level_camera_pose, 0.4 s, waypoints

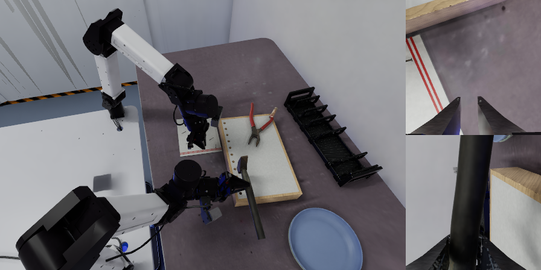R 117 585 233, 97 20 13, -21 98 5, 21. L 0 641 401, 28 93 -26, -23 -19 -95, 12. Camera 719, 0 82 57, 100 0 0
R529646308597520513479598505021 L500660350528593474477481405012

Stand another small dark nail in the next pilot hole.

R529646308597520513479598505000 L491664360490599490504490401012
